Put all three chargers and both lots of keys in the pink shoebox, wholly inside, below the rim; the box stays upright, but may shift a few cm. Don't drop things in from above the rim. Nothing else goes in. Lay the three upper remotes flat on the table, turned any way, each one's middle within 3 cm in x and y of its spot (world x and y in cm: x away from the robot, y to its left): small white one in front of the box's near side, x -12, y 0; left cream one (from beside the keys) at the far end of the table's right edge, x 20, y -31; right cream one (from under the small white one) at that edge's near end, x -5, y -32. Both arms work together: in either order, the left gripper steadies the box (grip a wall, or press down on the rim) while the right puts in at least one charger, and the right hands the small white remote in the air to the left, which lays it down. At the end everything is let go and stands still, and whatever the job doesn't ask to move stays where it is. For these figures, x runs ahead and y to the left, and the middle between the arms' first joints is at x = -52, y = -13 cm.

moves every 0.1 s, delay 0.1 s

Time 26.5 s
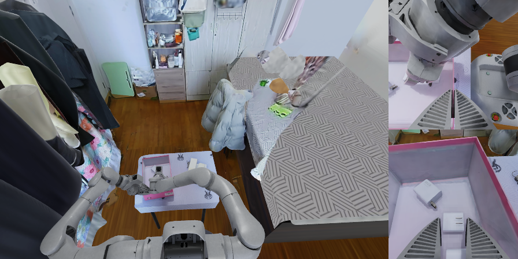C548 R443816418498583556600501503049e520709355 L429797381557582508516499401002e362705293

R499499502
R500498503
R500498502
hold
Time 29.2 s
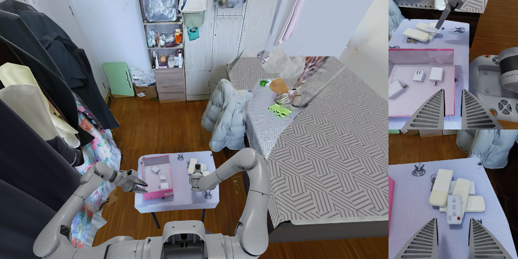C548 R506801411502585553600501494062e568675358 L424783381556583508516500401033e361698290

hold
hold
hold
hold
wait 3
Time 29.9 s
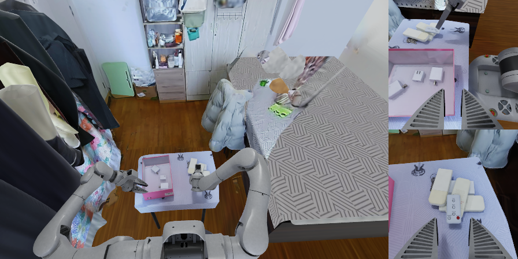C548 R506801410502585553600501494062e568675358 L424783381556582508516500401033e361698290

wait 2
R501509506499499500495
R501519512499499500494
R504523513500500499495
R503523510
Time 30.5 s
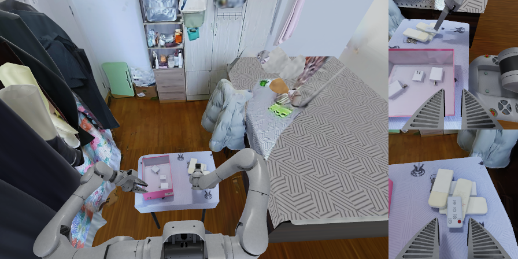C548 R506804413502585552600501495057e568677359 L424783381556582508516500401033e361698290

R501519509
R501516508
R500510504
R500505501
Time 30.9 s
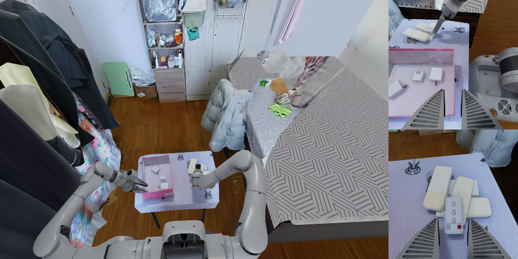C548 R507810417502585552600501494057e567681360 L424783381556582508516500401033e361698290

R500502501500498500470
R500502501500499500471
R502501501500499499490
R501501502500500500492
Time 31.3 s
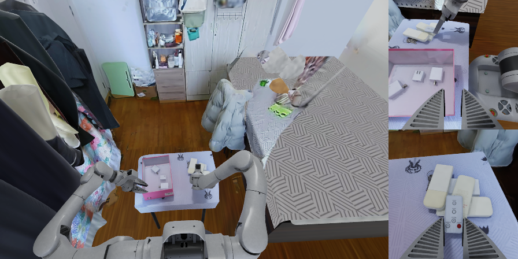C548 R507811417502585552600501495036e567682360 L424783381556582508516500401033e361698290

R500501501500500500492
R500501500500500500492
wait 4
R498488498500494500490 L515497503501499499505
R497477496500489500490 L529493506501499498505
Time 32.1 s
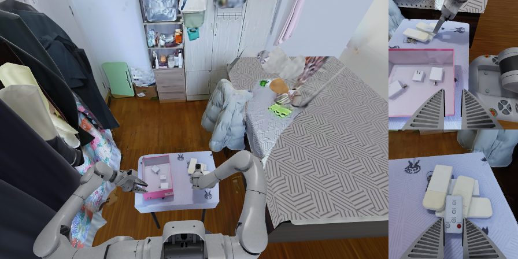C548 R507811417501585552600501497036e567680359 L425783381556582509516500401034e361699291

R494474494500480500490 L545489510501499496509
R492477492500473500490 L554483516502498495507
R492479490500471500490 L558480518502498496510
R492479491501471501490e524476480 L559479518503498496508
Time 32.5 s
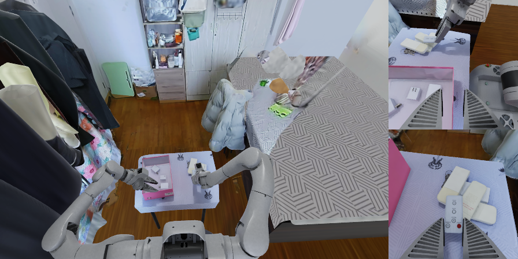C548 R504803413485586549596501528036e574669355 L443781383559580509518498402044e362705297

R492480490501471501490e524482480 L557478519504499495510
R494483489500472500490 L554482516502499496507e513510532
R494482492501472500490 L546484514502499497507e512504529
R495480495501471500490e515492486 L537482514503499497505
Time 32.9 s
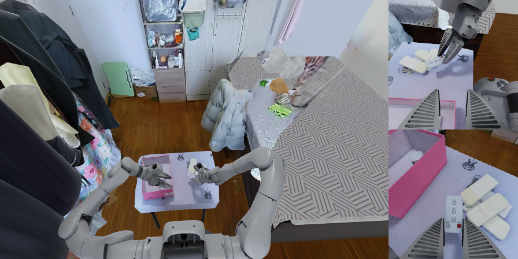C548 R500798407464585537574502567036e582661349 L465776389563577512520499402056e367712308

R495480495501471500490e515499488 L528488508501499497505
R496482495501473500490 L521493504
R494482494501472500490 L511496502
R495483494501472500490e504506499 L504497502e499493502
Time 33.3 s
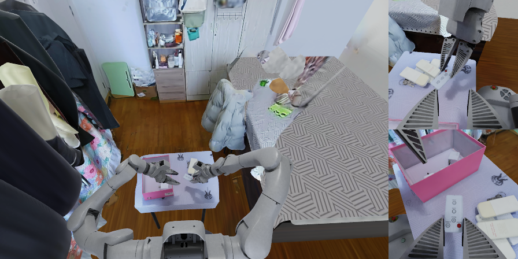C548 R497791402451585518538502592036e585660345 L475773392565575513521499402060e370714315

R494483495501472500490e504511502 L501499502e497491500
R495487493500474500490 L500497503
R494489494500478501490 L500498502
R493490495501482501490
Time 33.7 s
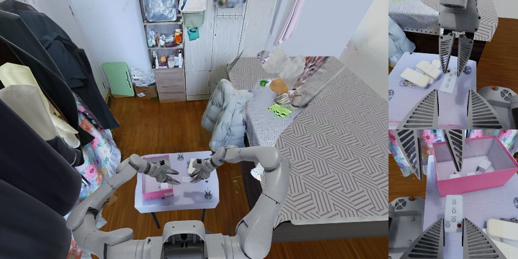C548 R495785399448585498499502600036e585662347 L475772393565575514521499402060e370713316

R494493496501486500490
R494493496500489500490e497509505
R496496498500494501490e500508503
hold
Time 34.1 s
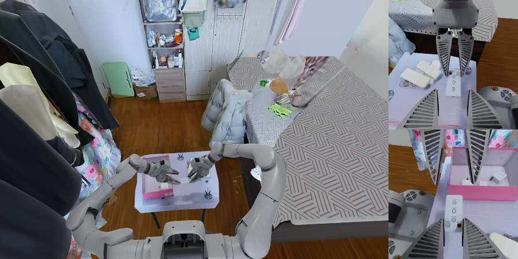C548 R493782397449585489480501598036e582664349 L475772393565575514521500402060e370713316

hold
hold
hold
L508509500500500500496
L516519501
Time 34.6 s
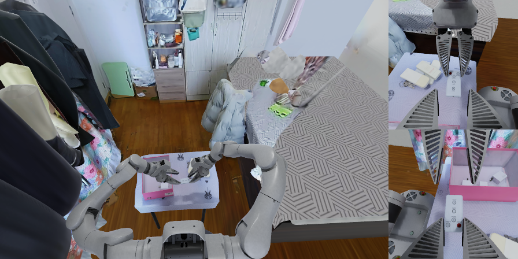C548 R493782397449585488479501598036e583665349 L476773393565575514521499402060e370713316

L517521502
L516519501
L513515502
L511512502
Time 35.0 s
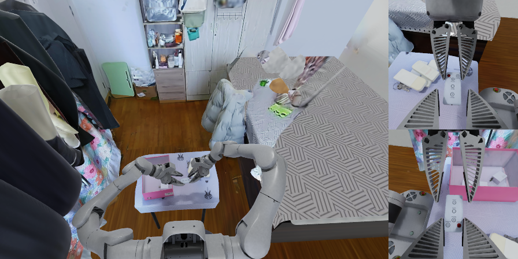C548 R493782397448585488479501598036e583665349 L482780394565575513521499402057e373717319

L506506502
L502502501
L499501501501500500469
L499501501501500500469
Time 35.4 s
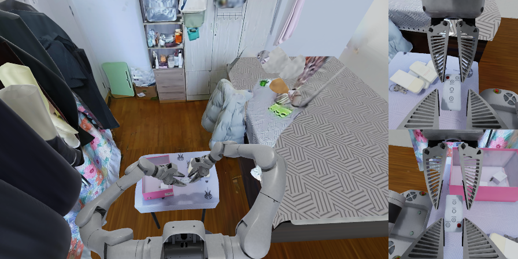C548 R493782397448585488479501598036e583665349 L484782394565575513521499402048e374719320

L499501500500500500489
L499501499500500500491
L500501499500500500491
L500501500500500500491
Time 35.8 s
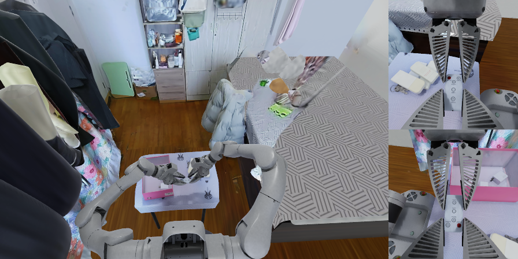C548 R493782396448585488479501598036e583665349 L484782394565574514521500402037e374719320

hold
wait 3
R500500500500500500517
R500500500500500500517
R500500500500500499512
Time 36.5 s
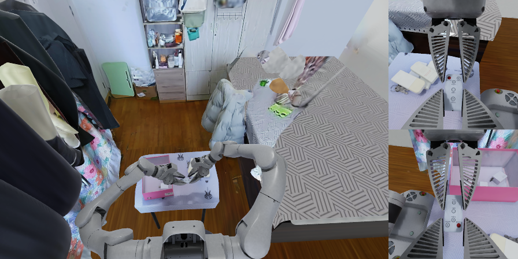C548 R493782397448585488479501598044e583665349 L484783394565574514521500402037e374719320

hold
hold
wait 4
R508489504500504500500 L487492492500498500490
R516479508500508500500 L474484484500496500490
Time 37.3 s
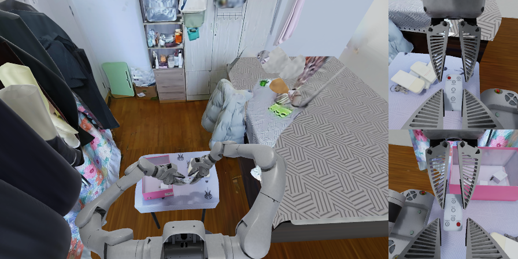C548 R493782397449585489480501598050e583664349 L483782394565574514521500402037e373719317

R517490515499519500500 L461486470499493501490
R512504520499528500500 L453489460499490501490
R512513518499530499506e516507489 L449498452498490502490
R511515517498530499506e515512492 L449507446495490502490
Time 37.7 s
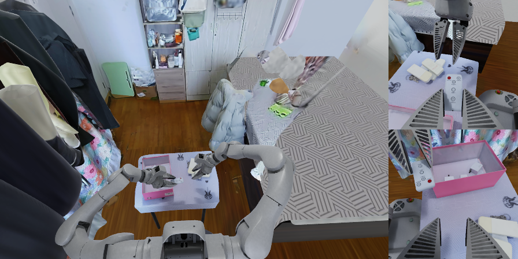C548 R499780405448585505511501599051e588661344 L467770385564573525533504406037e365713298

R510516515498531500506 L463535452495492501490
R511519513498530499500 L473561457494494500490e501521438
R509518513497530499505 L487575469495496499490e505523460
R508518514497530499500 L500573481496498498490
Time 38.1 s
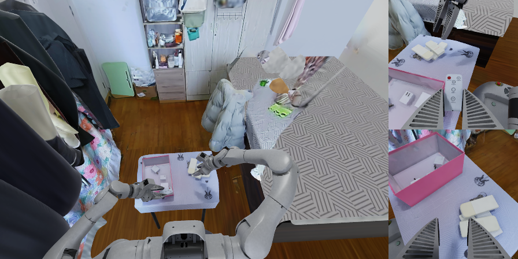C548 R504785415457586527555502583057e591665343 L453783372559575530543502410037e362714275

R509519514498529499500e499523508 L502561494499498499490
R508520514498529499500e497527510 L500552501
R509523512497531500505 L500540504
R508521514498531500505 L498529508
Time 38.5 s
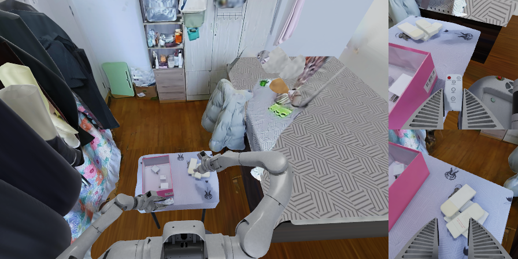C548 R508790423474587541586502551060e589672347 L454809368560575529544499410037e364721271

R508520517499530500505 L497516513
R509519519499530499500 L497509515
R509519518499529499500 L498506516
R507519517499528499500e471527518 L498506514
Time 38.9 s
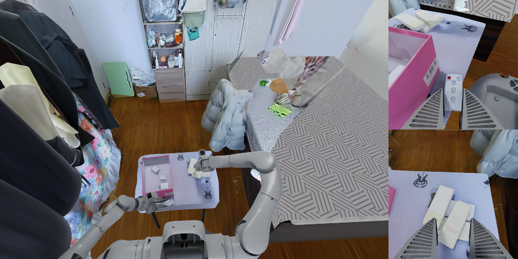C548 R512796431495588547600502508065e581681353 L453818371560575529545499411037e366724274

R506518513499524499500 L499501510
R505516510499520500500 L500498506
R504512508499516500505 L501498503500499500514
R503510507499513500505 L501498501500499500510
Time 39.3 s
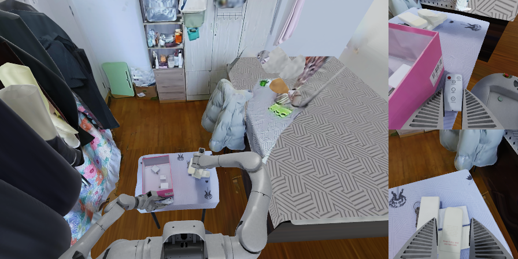C548 R514801437511588545597501475066e571689358 L452819374559575530545500411038e366725276

R501507503499507500500 L501498501501500500506
R500505500e495500502 L501498502
R500503499e497497501 L500499502
hold
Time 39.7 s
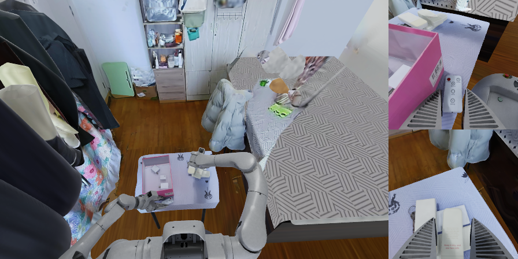C548 R514804437515589543594500467068e567692360 L452819374559575530545500411045e366725276

R501498503
R501499502
hold
hold
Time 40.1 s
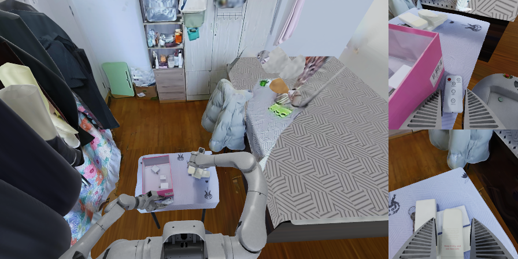C548 R515803438515589543594501466068e566692360 L452819374559575530545500411045e366725276

hold
R503511507501499500494 L494493497
R505522514501499500494 L489486494
R505526510 L488483486
R503523506 L486482483498500499500
R503519505 L486478480499496497500
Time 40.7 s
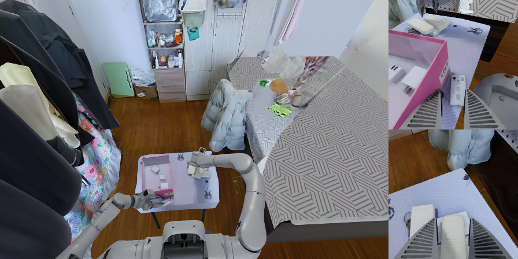C548 R516810443514588544594502466062e565696360 L446811374558574532546502411045e365721270

R503516504 L486476476499492496500
R501511501 L485472468499489494500
R500506499 L482467466500487493500
R499503499 L483470467499487493500
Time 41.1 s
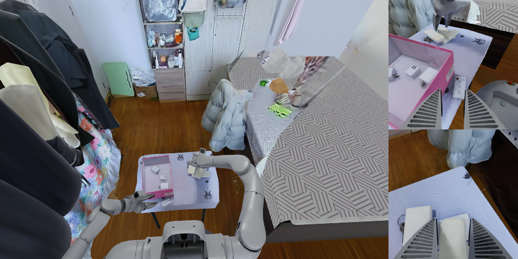C548 R517814445515589544594502466062e563699360 L438796369557570543557504418045e367717252

R500503499 L485473471499488494500
R500503499 L490480479500491495500
R500503498 L494487484499493496500
R500502499500499499475 L497493491499497498500
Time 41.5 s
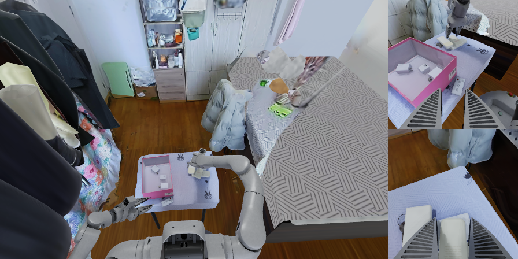C548 R517814445515589544594501466062e563699360 L431785360554565553569501428045e375716232

R500502499500499500475 L501500495
R500501499499499500488 L502501497
R500501499499500500489 L502501497
R500501498500500500489 L502501497
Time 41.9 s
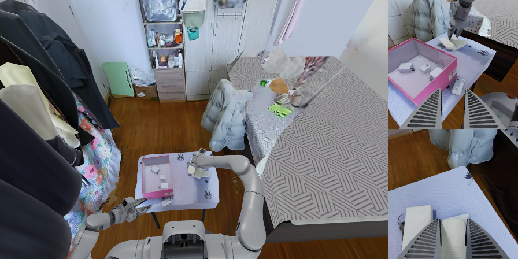C548 R517814445514588544595501468049e563699360 L431783359554565554570501429045e377715229

R500501498 L502501497
R500501498 L501501498
R500501498
hold
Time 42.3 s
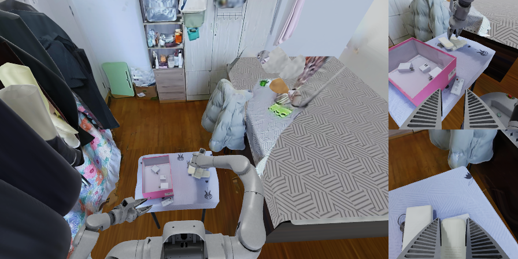C548 R517814445514588545595501467049e564698360 L431784359554565553570500429045e377715229

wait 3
R501483496499498500490
R502465494499497500490
R507471478501485500490
R512488459501473501490
R515496448500470501490
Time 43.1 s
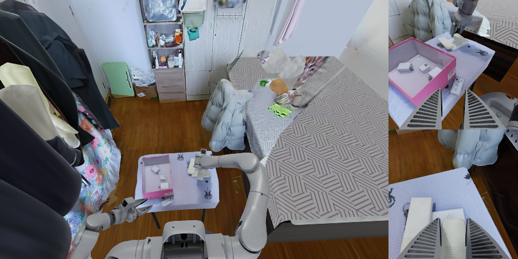C548 R519809436508589545599500484049e573690357 L431784358554565553570500429045e377715229

R513494451501470501490
R510494457501473502490e547488461
R509494463501477502490e540495461
R509505475500485501490
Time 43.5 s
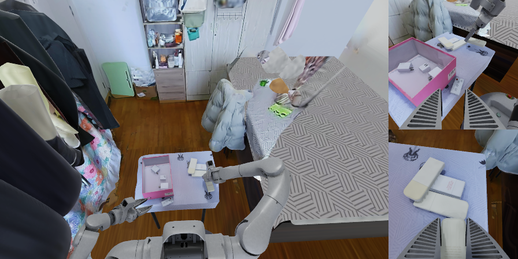C548 R525810415488589544596500527049e593683345 L431784358554565553570500429045e377715229

R504511488501492501490
R501514498501496501490
R499518499
R500510504501500500514
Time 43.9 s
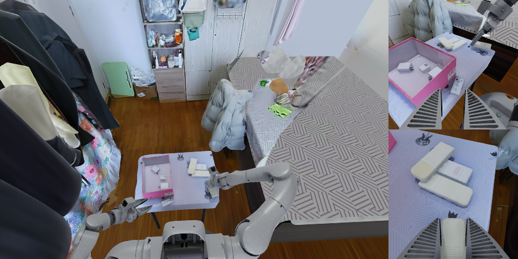C548 R527815409482589542593501538049e599684339 L431784358554565553570500429045e377715229

R499503504501500500512
R500498505501500500508
R500497505
R500497506
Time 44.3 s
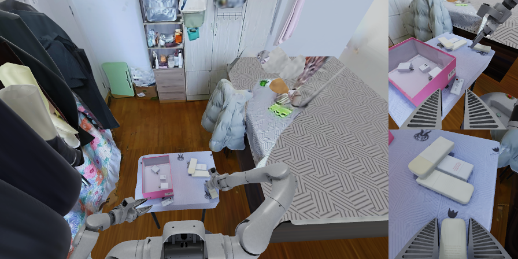C548 R527817409482589542593501538059e598686340 L431784358554565553570500429045e377715229

R500497506
R499497505
R499498503
R500499502
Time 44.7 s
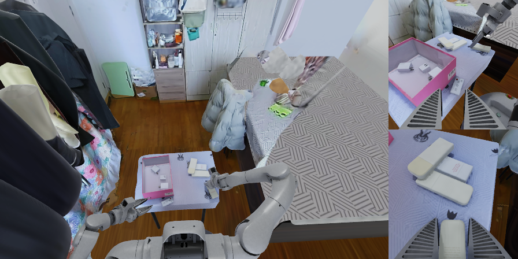C548 R528817409482589542593501538059e598685340 L431784358554565553570500429045e377715229

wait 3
R495486503501503500500
R491472505501506500500
R471476516503515501509
R456486529505523501509
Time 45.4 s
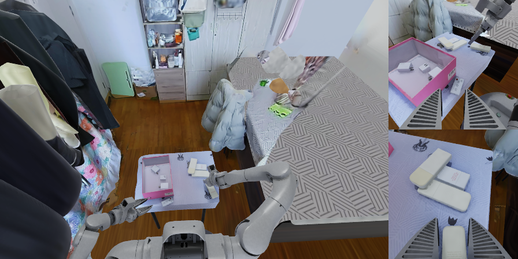C548 R525809414486587547595500530060e595685342 L431784358554565553570500429045e377715229

R450500522503524501510
R453504521502524500507
R460505517501520500508
R465506513501516500505
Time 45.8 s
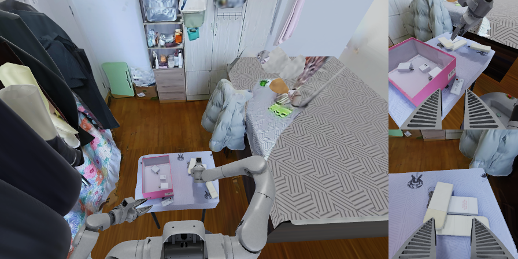C548 R506803427502583555600501495072e576693356 L431784358554565553570500429045e377715229

R476505509501512499505e454507515
R481505504500509500500e462497511
R490501503500504500500
R497499501
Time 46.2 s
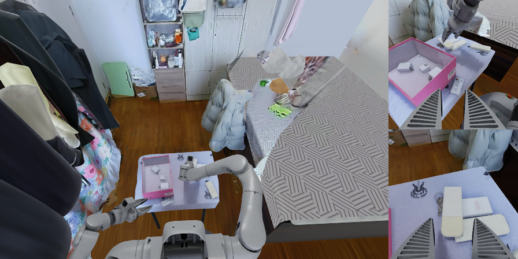C548 R496804431511582556598501479077e559697361 L431784358554565553570500429045e377715229

R503502498
R503503497
R503503497
R503503497
R502501498
